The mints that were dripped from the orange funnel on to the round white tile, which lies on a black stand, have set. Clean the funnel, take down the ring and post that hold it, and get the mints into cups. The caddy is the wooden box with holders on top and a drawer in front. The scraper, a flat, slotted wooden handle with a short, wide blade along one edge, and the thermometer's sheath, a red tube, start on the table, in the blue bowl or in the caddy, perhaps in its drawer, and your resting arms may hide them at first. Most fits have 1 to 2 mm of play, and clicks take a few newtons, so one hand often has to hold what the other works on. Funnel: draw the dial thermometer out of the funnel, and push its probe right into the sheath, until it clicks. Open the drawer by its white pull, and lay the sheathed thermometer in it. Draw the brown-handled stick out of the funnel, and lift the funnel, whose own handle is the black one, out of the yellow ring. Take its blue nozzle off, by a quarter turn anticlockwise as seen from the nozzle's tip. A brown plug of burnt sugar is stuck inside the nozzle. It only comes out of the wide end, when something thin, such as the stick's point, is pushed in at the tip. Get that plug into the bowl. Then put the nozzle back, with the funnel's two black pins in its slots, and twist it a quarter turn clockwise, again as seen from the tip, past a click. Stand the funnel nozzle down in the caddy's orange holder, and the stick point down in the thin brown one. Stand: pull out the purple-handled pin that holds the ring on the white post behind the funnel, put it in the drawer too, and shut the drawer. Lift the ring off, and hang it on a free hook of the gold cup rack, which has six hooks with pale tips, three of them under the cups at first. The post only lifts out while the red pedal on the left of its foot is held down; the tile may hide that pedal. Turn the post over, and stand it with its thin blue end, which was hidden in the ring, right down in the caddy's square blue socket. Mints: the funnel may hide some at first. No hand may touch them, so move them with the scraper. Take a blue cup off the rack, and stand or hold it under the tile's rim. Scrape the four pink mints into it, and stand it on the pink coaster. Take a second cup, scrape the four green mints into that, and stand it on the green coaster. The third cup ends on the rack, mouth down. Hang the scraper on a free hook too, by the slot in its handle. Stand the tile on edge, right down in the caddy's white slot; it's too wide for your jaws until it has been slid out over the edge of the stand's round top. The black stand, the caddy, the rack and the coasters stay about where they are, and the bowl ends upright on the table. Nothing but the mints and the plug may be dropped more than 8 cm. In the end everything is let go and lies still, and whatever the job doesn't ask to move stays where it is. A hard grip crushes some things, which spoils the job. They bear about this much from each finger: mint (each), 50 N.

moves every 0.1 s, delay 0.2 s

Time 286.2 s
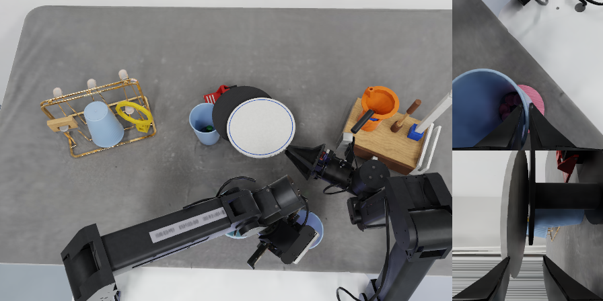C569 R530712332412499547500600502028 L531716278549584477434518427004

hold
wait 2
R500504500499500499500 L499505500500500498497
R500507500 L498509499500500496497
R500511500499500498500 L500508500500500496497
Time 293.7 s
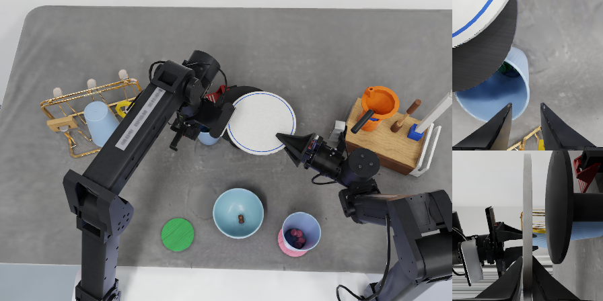C569 R524704337415499553500600501006 L477712346504600508454509412024

R510499490499501496495 L500508501
R519498480498502492495 L501516502500501499500
R526500475496502489495 L501518503
R526505472493501487495 L502514504
R526507471492501487495 L502512503
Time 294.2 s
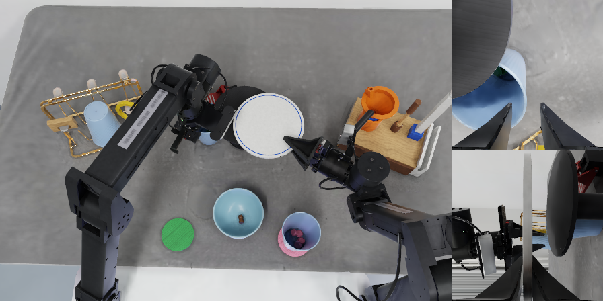C569 R529700333417503555505600502006 L477716346504600507453508412024

R516510479493500491495 L502506502
R518510480493500491495 L502503502
R525506477494500489495 L502503502
R529502474494500487495 L502505501
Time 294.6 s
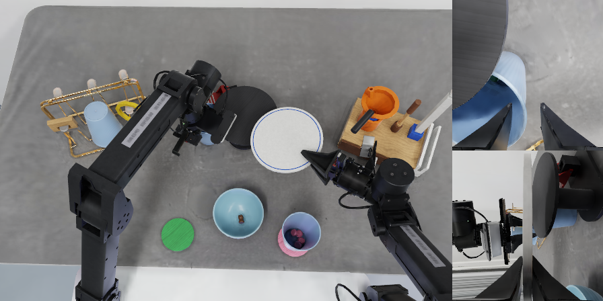C569 R538700324420518557519598497006 L477721347504600507453508412024

R518504480494499491495 L502503501
R519505480494499491495
R526501479494500490495
R531498477495500488495
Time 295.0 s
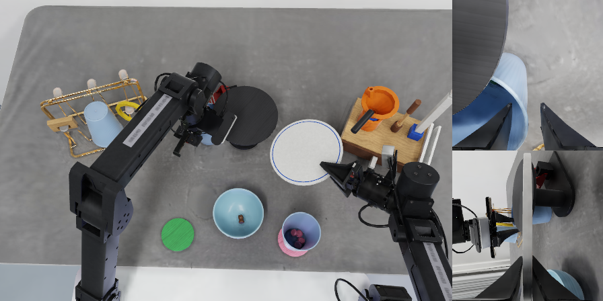C569 R547700318425532558533594491006 L477723347504600508453509412024

R519501481495498493495
R519501482495498493495 L501499500500500499476
R525498483495499492495 L500499500500500499476
R531497482495499490495 L500499500500500499489
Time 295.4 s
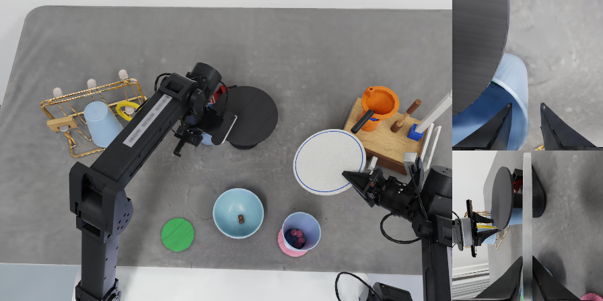C569 R559699312433545559546588486006 L477723347505600508453509412018

R519500485495499493495
R519499486495499493495 L497499499
R526496487495500492495 L493499499
R533496486495501490495 L491498500
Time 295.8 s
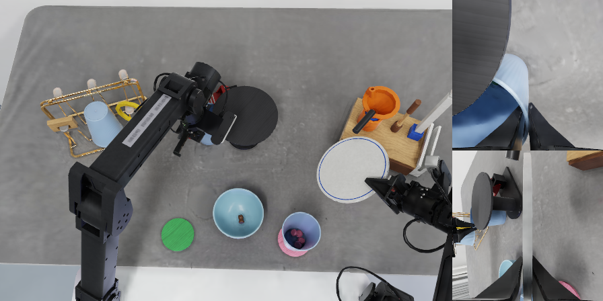C569 R570698308440556557557580481006 L477723347506600508453510412003

R520498488495499494495 L493498501
R519498488495499494495 L492499500
R525496488495500493495 L489499500
R532496487495501491495 L486498501
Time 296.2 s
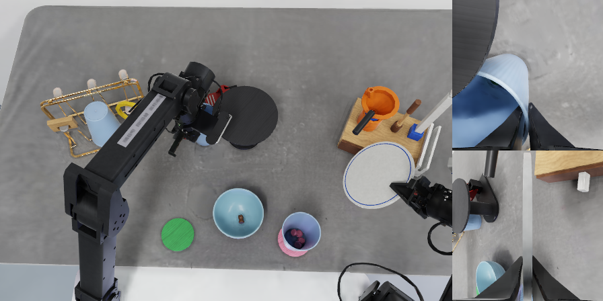C569 R582697305451567555568569477006 L474723347506600507453509412003

R520497489496501495495 L490498501
R519497492496501495495 L494495501
R525495494495501493495 L495492501
R530495494495502491495 L494490501
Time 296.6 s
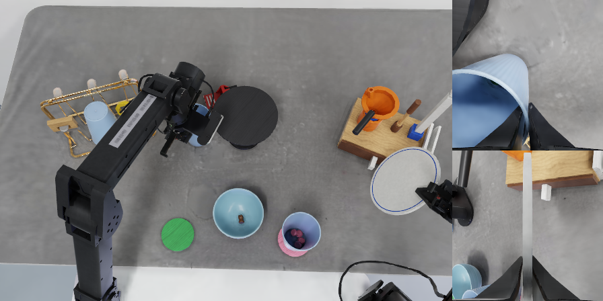C569 R593696302462576553577558472006 L470723347505600507453509412003

R529494500495502489495 L495484501
R528494507494503488495 L497480500
R520496508495502491495 L498484499
R514496516495503491495 L499492499
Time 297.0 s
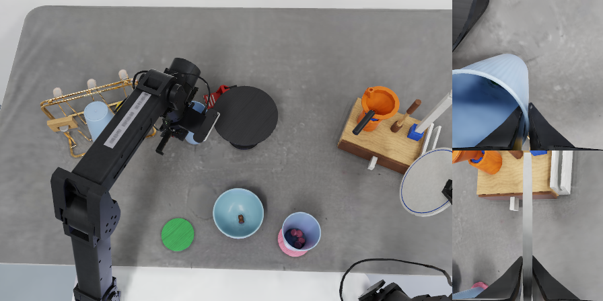C569 R606693302477584549585542468006 L468719347506600508453509412003

R511496525495504490495 L499497500
R511495527496504491495 L500498501
R508497529496504492495 L500498501
R504498532496505492495 L500498501
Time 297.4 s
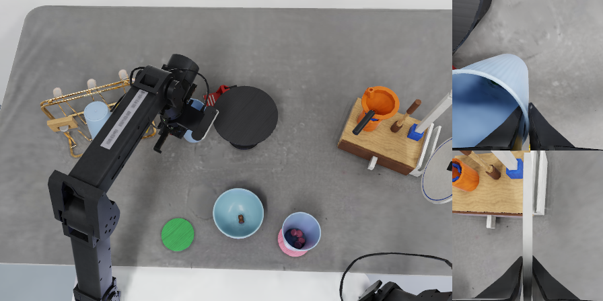C569 R613691309493589545590525465006 L468716347506600507453509412003

R502497534496504492495 L500498501
R501498524497504495495
R503500519497504495495
R502501518497504495495
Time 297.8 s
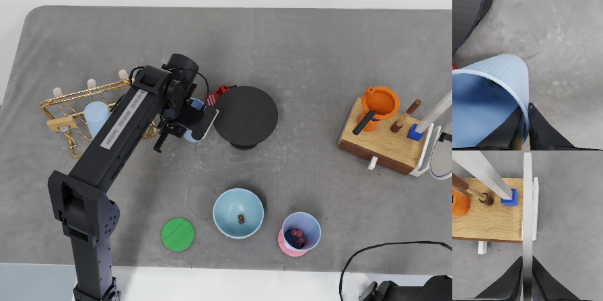C569 R615690322505591542592512463006 L468716347506600508453509412003

R501501518497503496495
R501501514497503497495
R501502509498503498495
R501506505498503499495
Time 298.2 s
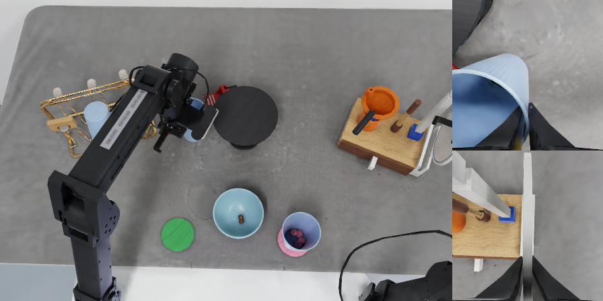C569 R616689330513591540592504461006 L468716347506600508453509412003

R501508503498503500495
R500510502
R500511501498502500495
R500512501
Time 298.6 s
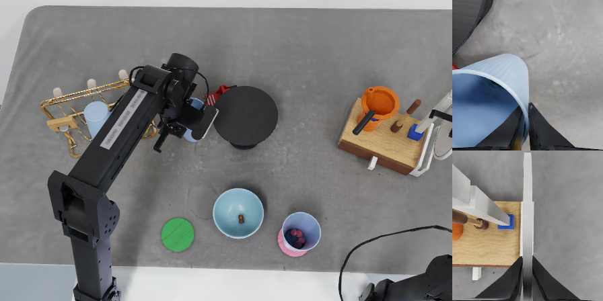C569 R617690333516591539591502460006 L468716347506600508453510412003

R500510501
R500507499
R499505499
R499504498
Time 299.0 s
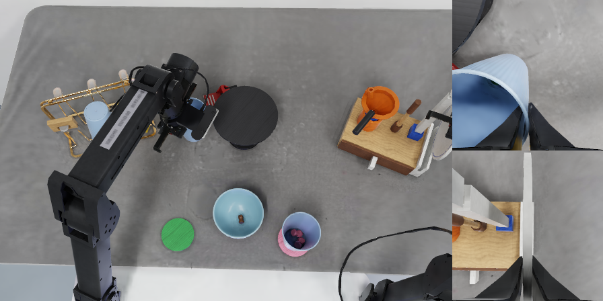C569 R617692334517591539591501460006 L468716347506600508453509412003

R499504498
R499504498
R499504498
R499504497
R500503498
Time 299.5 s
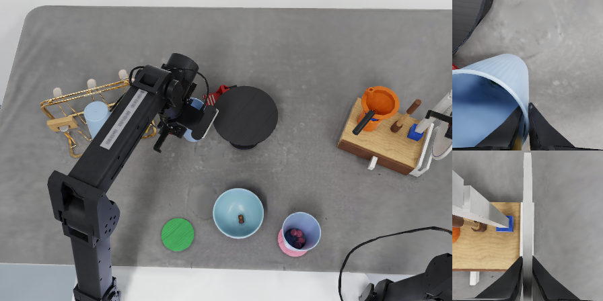C569 R617693334517591539591501459006 L468716347506600508453509412003

R500502498
hold
hold
hold
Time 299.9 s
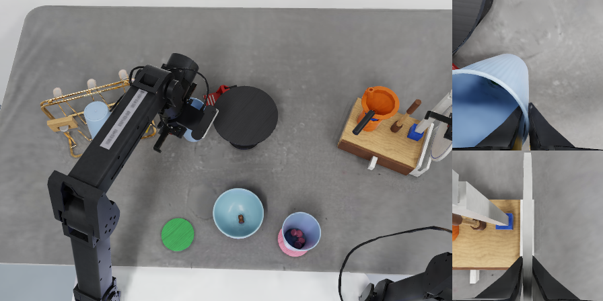C569 R616693333516591538591501458006 L468716347506600508453510412003

R500501499501500499495 L498500487500503500498
R499502498503500497495 L495500474500506500498
R499501499505500497495 L495499466501509500498
R499499502506500497495 L496499465501510500498
R500499502505500497495 L496500464501510500498
R500498502503500498495 L498501477501507500498
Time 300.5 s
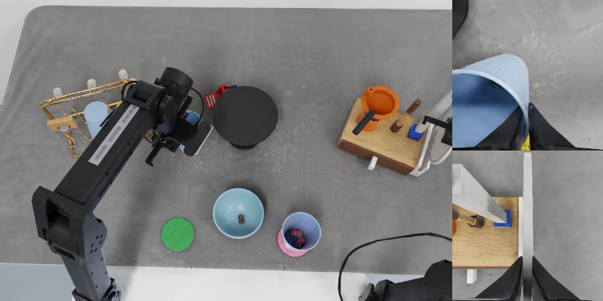C569 R616695332518590539591500458006 L465715337506600507447509416003

R500498502504500498495 L497500477501507500498
R499499501504500498495 L495501471500508500498
R499499501504500498495 L494500467500509500498
R500498502503499498495 L496500472500508500498
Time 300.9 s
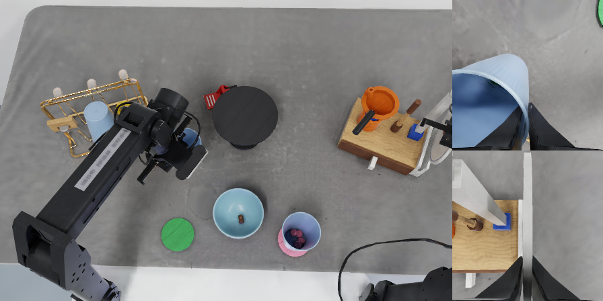C569 R616696332520588542591499458006 L463715326507599507439510421003

R500498502 L496501476500507500498
R500498502 L496501471500508500498
R500498502 L495500465500509500498
R500498502 L496500474500507500498
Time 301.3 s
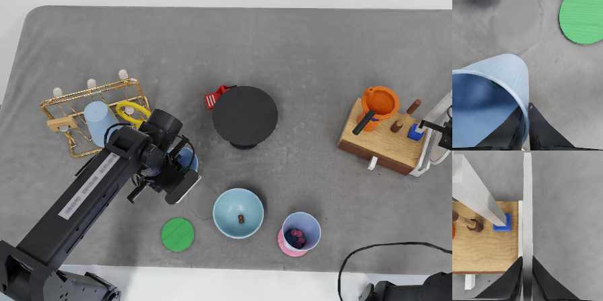C569 R616696331521587544591499458006 L461714314508599507432510428003

R500498502 L496501473499507500498
L494501468500508500498
L494500462500510500498
L496501473499507500498
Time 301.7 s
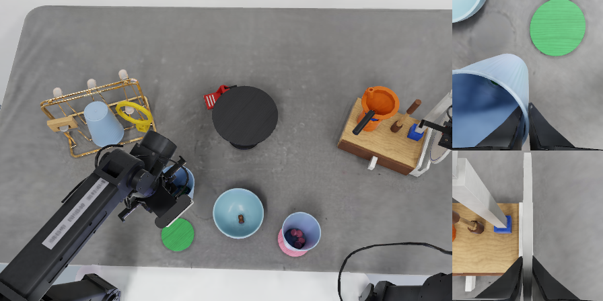C569 R616696332521587545591499458006 L459714303509599506425511434003

L496502478499506501498
L496502478500506501498
L495502478500505501498
L495503482499504501498
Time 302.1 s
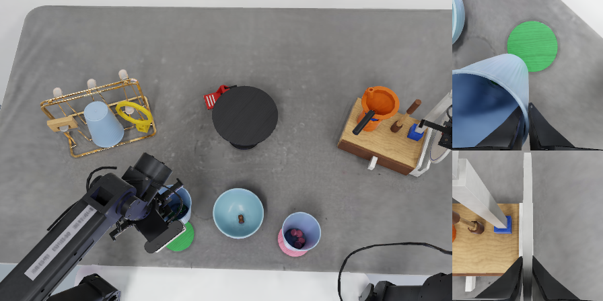C569 R616696332521587545591499458006 L458713293510599505419511442003

L495503486499503501498
L497502491
L498504494
L499507496500501500498
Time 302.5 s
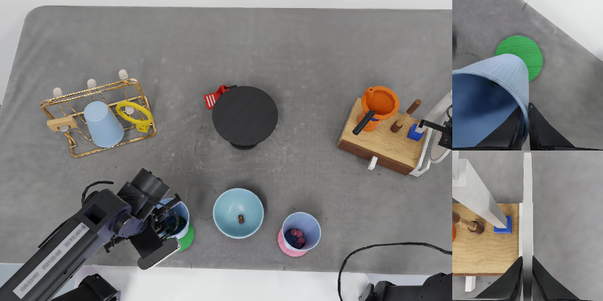C569 R616696332521587545591499458006 L456714287510599505417511446003

L499508496
L500508497
L500508497500501500498
L500507498
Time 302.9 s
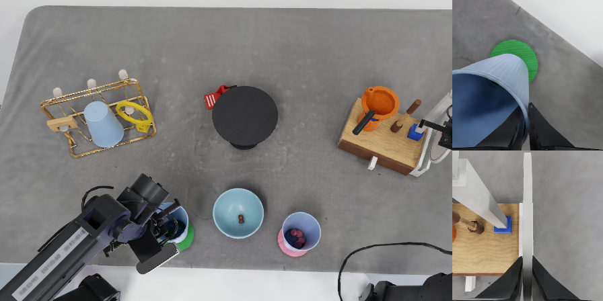C569 R616696332521587545591499458006 L456716285510599504416510447003

L500504499
L500502499
hold
hold
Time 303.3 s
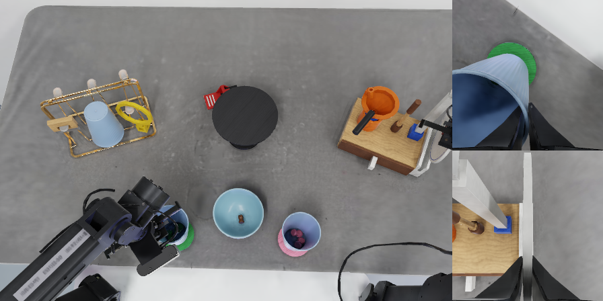C569 R616695332522587545591499458006 L456718285510599504416510447003

R500504500 L500506500
R499506500 L500510500
R499507500 L500509501
R499507499 L501507501
R500508499 L501508501
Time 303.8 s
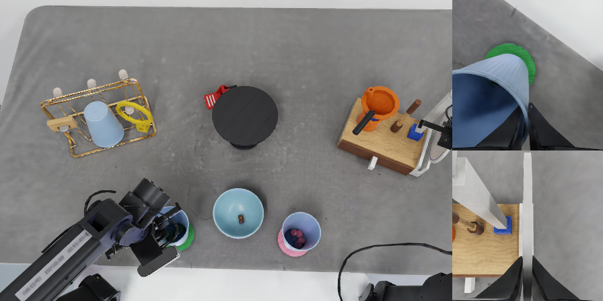C569 R616697332522587545591499458006 L456720284510599504416510447003

R500507499 L500506500
R500507500 L500503500
R500507500
R500507499
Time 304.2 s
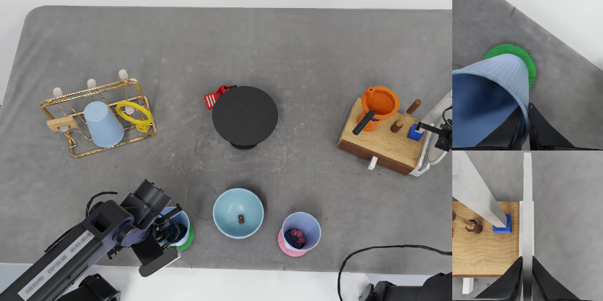C569 R616699332522587545591499458006 L456722285510599504416511447003

R500504499 L500501500501500500522
L500501500500500500522
L500501500500500500515
L499500500
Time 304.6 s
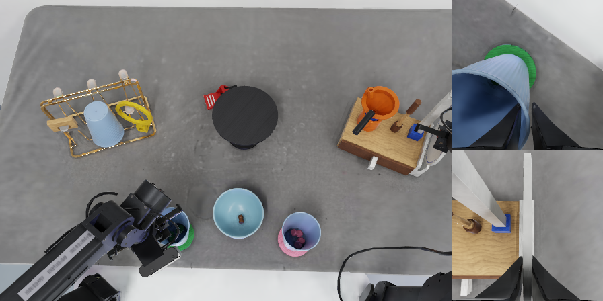C569 R616700332522587545591499458006 L456722285510599504416511448015

hold
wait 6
R500509500
R501516500
R501513500
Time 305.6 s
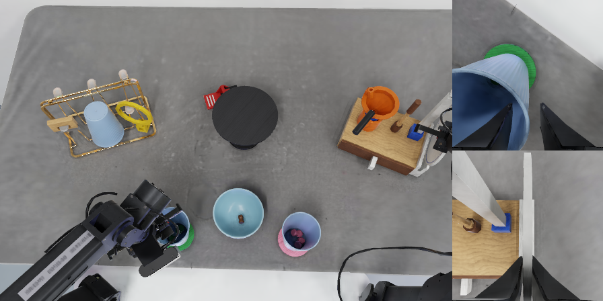C569 R616701332522587545591499458006 L456722285510599504416511447023

R501510501
R501510502
R501511501
R501509501
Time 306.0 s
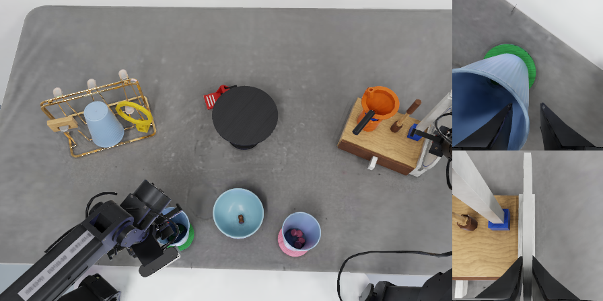C569 R615706332521587545591499458006 L456722285510599504416511447023

R501508501
R501507501
R501508501
R501509501
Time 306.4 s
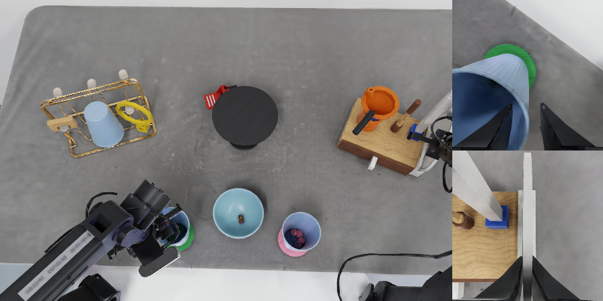C569 R615710332521587545591499458006 L456722285510599504416511447023

R501506501
R501503501
R501502501
R501502500
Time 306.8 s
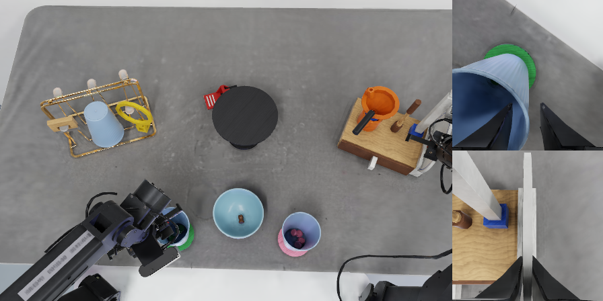C569 R616712332521587545591499458006 L456722285510599504416511447023

R501502500
hold
hold
hold
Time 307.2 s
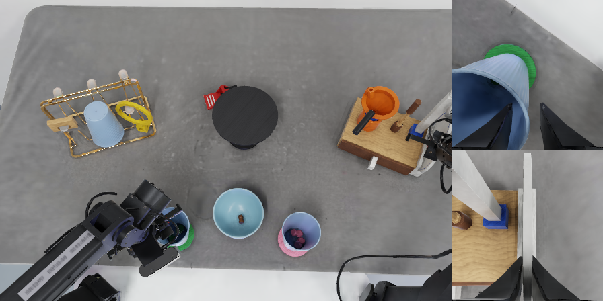C569 R616712332521587545591499458006 L456722285510599504416511447023

hold
R501500500500501500523 L499487499
R501500500500500500523 L497474498
R498493495500500501516 L496470498
R494486491 L495472496
R492481488 L497484496
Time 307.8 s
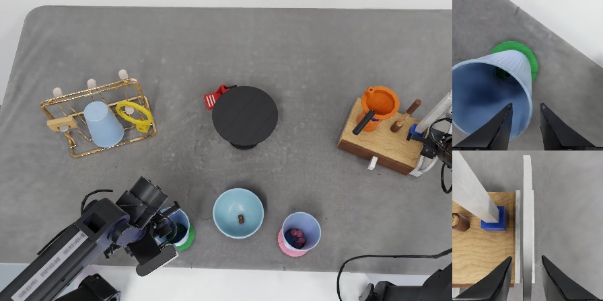C569 R616712332522586545591499458026 L456716285511599505416512447023

R492483488 L498495497
R493488489
R494490491
R494492493
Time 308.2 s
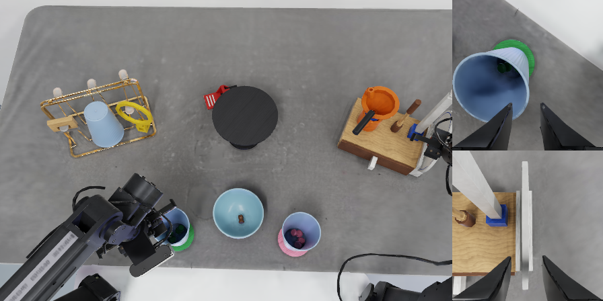C569 R615705329523586546590499457027 L454710284510599504416511447023

R495494494
R495495494
R495494494
R495493494
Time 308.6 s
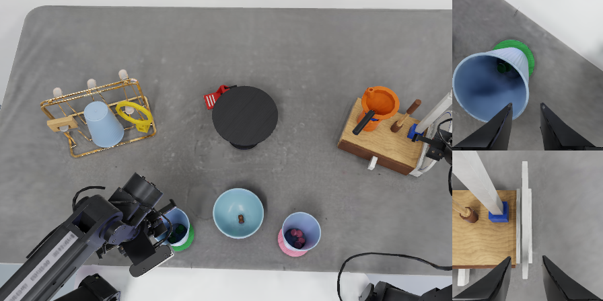C569 R614702327522586546590499457027 L454710284510599504416511447023

R495494494
R495496495
R496499497
R496500498
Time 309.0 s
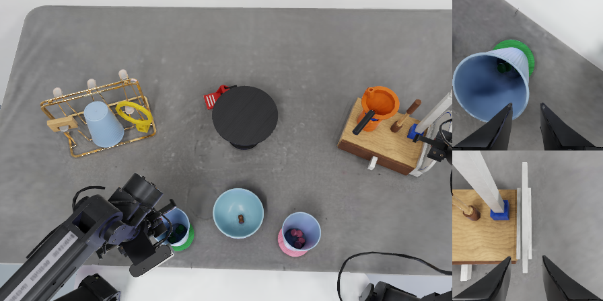C569 R614699326522586546590499457027 L454710284510599504416511447023

R496500498
R496500498
R496500498
R497500499
hold
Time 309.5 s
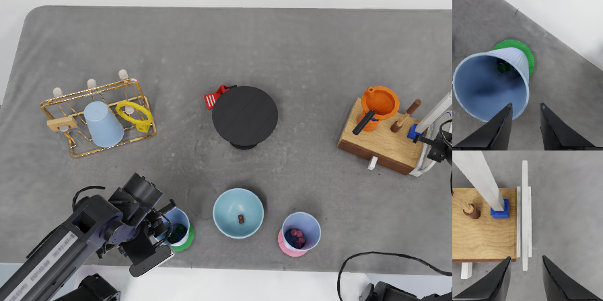C569 R613699325522586545590499457027 L455710284510599504416511447023

hold
hold
hold
hold
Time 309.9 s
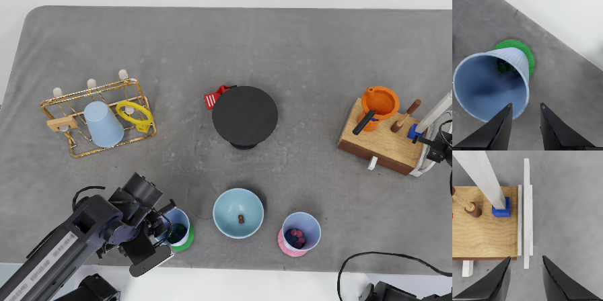C569 R613699325522587545591499458027 L455710284510599504416511447023

hold
hold
hold
hold
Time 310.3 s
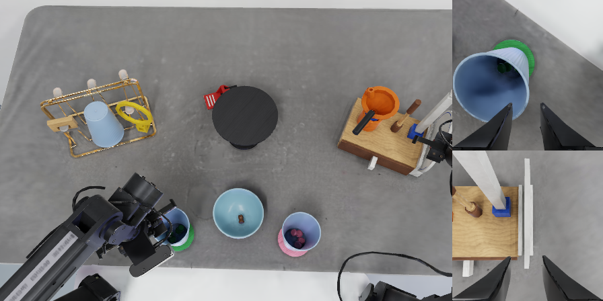C569 R613699325522587545591499458027 L455710284510599504416511447023

hold
hold
hold
hold
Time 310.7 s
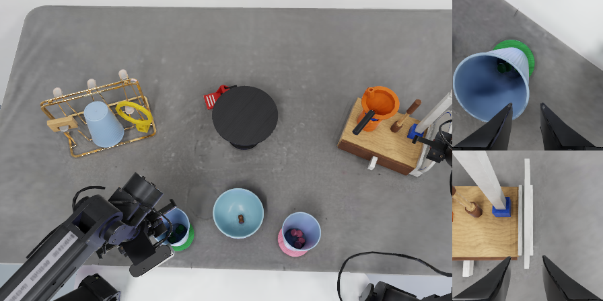C569 R613699325522587545591499458027 L455710284510599504416511447023

hold
hold
hold
hold
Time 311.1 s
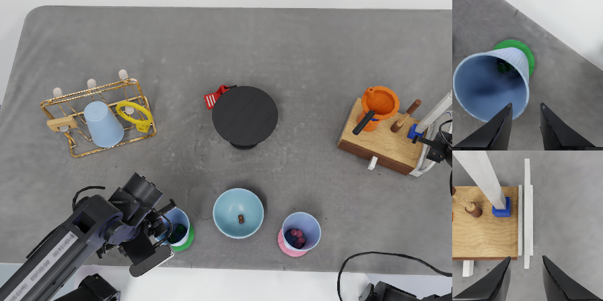C569 R613699325522587545591499458027 L455710284510599504416511447023

done
